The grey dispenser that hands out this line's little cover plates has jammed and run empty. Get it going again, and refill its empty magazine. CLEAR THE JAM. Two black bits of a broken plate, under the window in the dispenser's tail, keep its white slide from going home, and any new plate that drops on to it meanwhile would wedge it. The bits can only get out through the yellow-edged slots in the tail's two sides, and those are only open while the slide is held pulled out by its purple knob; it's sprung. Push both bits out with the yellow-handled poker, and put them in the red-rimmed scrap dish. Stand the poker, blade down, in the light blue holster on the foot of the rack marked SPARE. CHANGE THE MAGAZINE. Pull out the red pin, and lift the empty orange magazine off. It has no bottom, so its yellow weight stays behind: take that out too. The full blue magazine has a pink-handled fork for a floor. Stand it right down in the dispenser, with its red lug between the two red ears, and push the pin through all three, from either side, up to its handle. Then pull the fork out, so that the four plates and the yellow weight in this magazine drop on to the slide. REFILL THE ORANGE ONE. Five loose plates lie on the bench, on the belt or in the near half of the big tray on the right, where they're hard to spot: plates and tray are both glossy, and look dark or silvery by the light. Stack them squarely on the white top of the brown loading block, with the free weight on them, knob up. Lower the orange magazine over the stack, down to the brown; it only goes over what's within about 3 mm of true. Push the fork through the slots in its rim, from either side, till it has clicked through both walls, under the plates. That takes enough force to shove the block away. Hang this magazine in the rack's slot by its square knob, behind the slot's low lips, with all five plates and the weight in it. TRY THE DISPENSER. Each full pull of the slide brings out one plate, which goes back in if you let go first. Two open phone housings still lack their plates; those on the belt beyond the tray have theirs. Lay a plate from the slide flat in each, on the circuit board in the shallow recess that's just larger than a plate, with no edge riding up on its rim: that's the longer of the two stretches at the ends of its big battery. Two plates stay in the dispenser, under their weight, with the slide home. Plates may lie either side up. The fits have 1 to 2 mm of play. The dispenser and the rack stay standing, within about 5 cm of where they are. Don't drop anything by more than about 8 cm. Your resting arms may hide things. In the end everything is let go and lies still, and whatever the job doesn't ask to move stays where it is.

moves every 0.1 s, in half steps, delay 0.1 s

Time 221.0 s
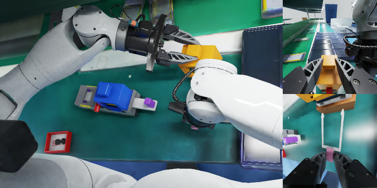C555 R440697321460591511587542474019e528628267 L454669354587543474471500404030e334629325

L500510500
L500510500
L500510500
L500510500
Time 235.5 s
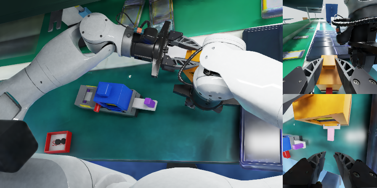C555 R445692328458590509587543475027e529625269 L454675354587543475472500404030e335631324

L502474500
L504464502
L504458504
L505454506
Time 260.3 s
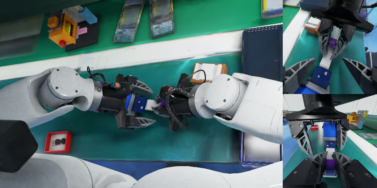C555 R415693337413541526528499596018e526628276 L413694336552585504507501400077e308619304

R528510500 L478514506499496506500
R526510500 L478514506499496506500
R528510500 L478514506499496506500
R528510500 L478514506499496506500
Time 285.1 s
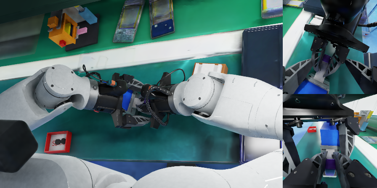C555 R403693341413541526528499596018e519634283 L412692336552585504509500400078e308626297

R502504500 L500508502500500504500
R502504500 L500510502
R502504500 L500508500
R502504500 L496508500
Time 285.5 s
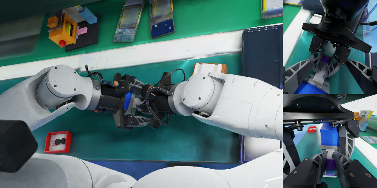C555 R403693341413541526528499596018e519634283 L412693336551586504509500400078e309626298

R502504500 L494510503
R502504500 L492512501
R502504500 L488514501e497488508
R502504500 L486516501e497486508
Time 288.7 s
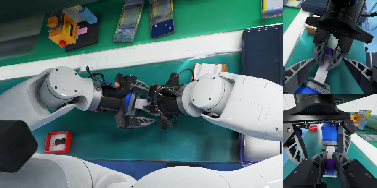C555 R408693339413542526528499596018e522631280 L413694336553585504507501400077e308624299

R532508499 L480518504499496506500
R532508499 L478518504499496506500
R532508499 L478518504499496506500
R532508499 L478518504497496508500
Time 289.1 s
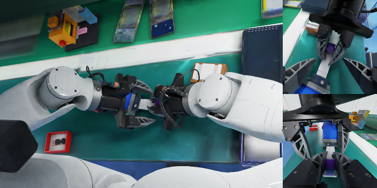C555 R412693338413542526528499596018e524630278 L413694336553585504507501400077e308624299

R532508499 L478518504497496508500
R532508499 L480518504499496508500
R532508499 L480518504499496506500
R534510499 L480518504499496506500
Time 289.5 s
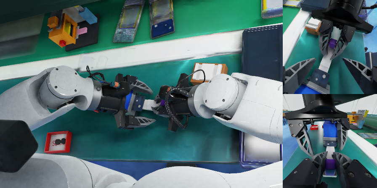C555 R415693337413542526528499596018e525628276 L413694336553585504507500400077e308624300

R532510499 L480518504499496506500
R526510502 L480518504499496506500
R526510502 L480518504499496506500
R528510500 L480518504499496506500
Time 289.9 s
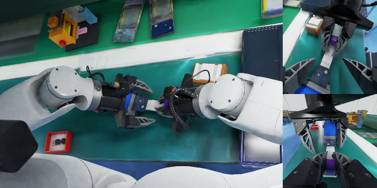C555 R417693336413541526528500596018e526627275 L413694336553585504507500400077e308624299

R530510499 L478518504499496506500
R528510502 L478518504499496506500
R528510502 L478518504497496508500
R528510502 L478518504497496508500
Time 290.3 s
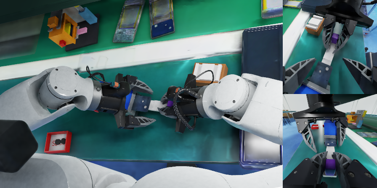C555 R420693336413541526528499596018e527626274 L413694336553585504507500400077e308624299

R526510502 L480518504499496506500
R526510502 L480518504499496506500
R526510502 L480518504499496506500
R528510502 L478518504499496506500
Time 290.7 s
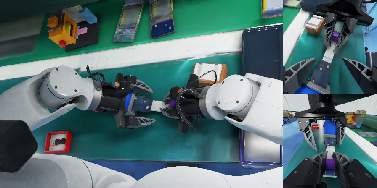C555 R421693335413541526528500596018e528626273 L413694336553585504507500400077e308624299

R526510502 L478518504499496506500
R526510502 L478518504499496508500
R528510502 L478518504499496508500
R528510502 L478518504499496508500
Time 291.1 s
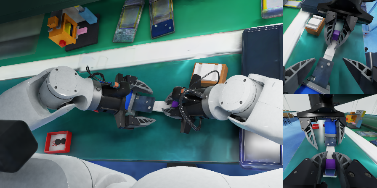C555 R422693335413541526528500596018e529625272 L413694336553585504507501400077e308624299

R526510502 L480518504499496506500
R524510502 L480518504499496506500
R520510504 L478518504499496506500
R518510504 L478518504497496508500
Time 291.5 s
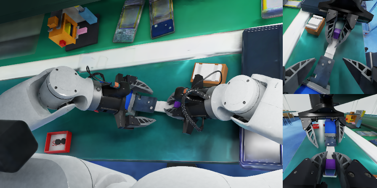C555 R424693334413541526528500596018e529624271 L413694336553585504507501400077e308624299

R518510504 L478518504497496508500
R518510504 L480518504499496506500
R518510504 L480518504499496506500
R518510504 L480518504499496506500
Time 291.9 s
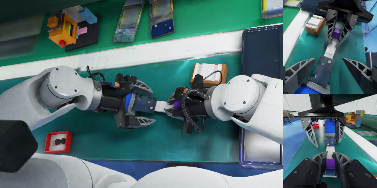C555 R424693334413541526528500596018e529624271 L413694336553585504507500400077e308624300

R518510504 L478518504499496506500
R518510504 L478518504499496506500
R518510504 L478518504499496508500
R518510504 L478518504497496508500
R518510504 L478518504497496508500
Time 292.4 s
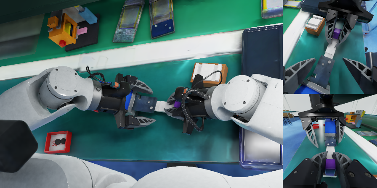C555 R424693334413541526528500596018e529624271 L413694336553585504507501400077e308624299

R518510504 L480518504499496506500
R518510504 L480518506499494506500
R518510504 L480518504499496506500
R518510504 L478518504499496508500
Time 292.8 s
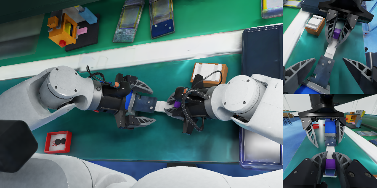C555 R424693334413541526528500596018e529624271 L413694336553585504507500400077e308625300

R518510504 L478518504499496508500
R522510502 L478520504497494510500
R526510502 L476522504497492512500
R524510502 L474522506497492514493
R520510502 L474522506497492514493
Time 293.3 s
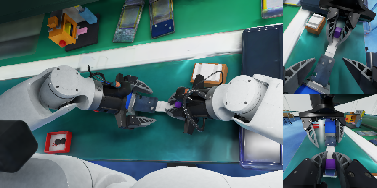C555 R424693334413541526528499596018e529624271 L413694336551586505508500400076e309625300

R520510504 L474524504497492514492
R520510504 L474524502497492514495
R520510504 L474524500495492514494e501494512
R518510504 L474524496495494514500e501490512
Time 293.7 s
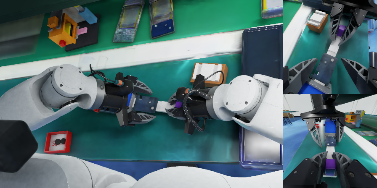C555 R425693334413541526528499596018e529624271 L412695338546589507512501401066e310626301

R518510504 L474522498497496510500
R518510504 L476518500497496508500
R520510504 L476518498497496508500
R518510504 L476518498497496508500
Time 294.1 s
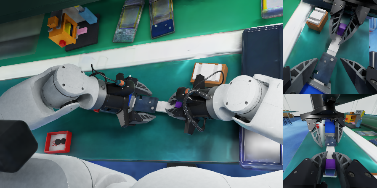C555 R425693334413541526528499596018e529624271 L412696338545589507512501401064e311626303

R518510504 L476518498497496508500
R518510504 L476518498497496508500
R520510504 L476518498497496508500
R520510504 L476518498497496508500
R518510504 L476518498497496508500
R518510504 L476518498497496508500
R518510504 L476518498497496508500
R520510504 L476518498497496508500
R520510504 L476518498497496508500
R518510504 L476518500497496508494
R518510504 L476518502497496508494
R520510504 L476518502497496508460
R520510504 L478516500497496506460
R518510504 L480516500497496506460
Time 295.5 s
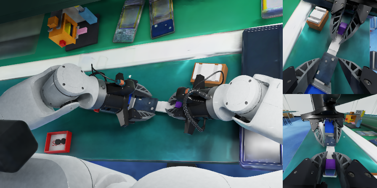C555 R425693334413541526528499596018e529624271 L411696338544589506513501401051e311626303

R518510504 L480516500497496506460
R520510504 L480516500499496506460
R518510504 L480516500499496506490
R518510504 L480516500497498506490
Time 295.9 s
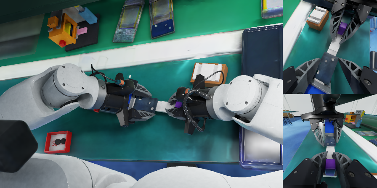C555 R425693334413541526528499596018e529624271 L411696338544589507513501401051e310626303

R518510504 L480516500497498506490
R518510504 L480516500497496506490
R520510504 L480516502499496506490
R520510504 L480516502499496506490
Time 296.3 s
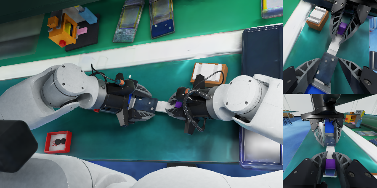C555 R425693334413541526528499596018e529624271 L411696338544589506513501401051e310626303

R518510504 L480516500499496506490
R518510504 L480516500499498506490
R518510504 L480516500497498506490
R518510504 L480516500497496506490
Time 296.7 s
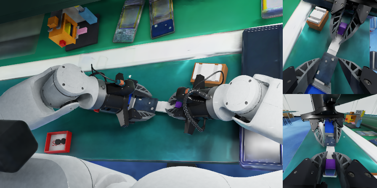C555 R425693334413541526528499596018e529624271 L411696338545589506512501401051e310626303

R518510504 L480516502499496506490
R518510504 L480516502499496506490
R520510504 L480516500499496508490
R512510505 L480506502498498500490
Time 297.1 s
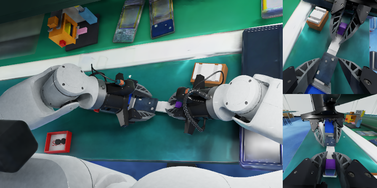C555 R425693334413541526528499596018e529624271 L411696338544589507513501401051e310625302

R505510508 L482498502499498494490
R497510510 L480494502499496492490
R495510510 L480492502501496490490
R491510511 L480492504501496488490
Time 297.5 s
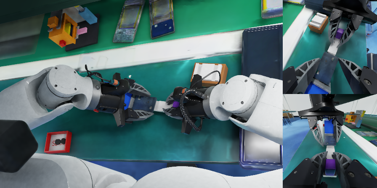C555 R422693335413541526528499596018e528625272 L412693337553584506512500401051e307621299

R487510511 L480492506503496486490
R485510511 L481492510503496484490
R485510511 L479492508503496484490
R485508511 L481492510503496484490
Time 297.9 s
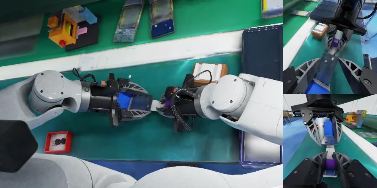C555 R417693336413541526529499596018e527627275 L412688337565576508512500401050e303616295

R485508511 L479496512503496486490
R485508511 L477506514501496494490
R483508512 L473514516500494500490
R483508512 L473518516500494504490
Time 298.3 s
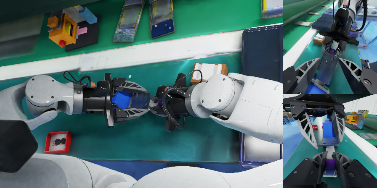C555 R412693338413542526529499596018e524629278 L413684337574566508511500401050e301612293

R483508512 L471520517501494508490
R481506512500500500490 L471522517501494508490
R481506512 L471522517501494508490
R483506512 L471522517499494510490
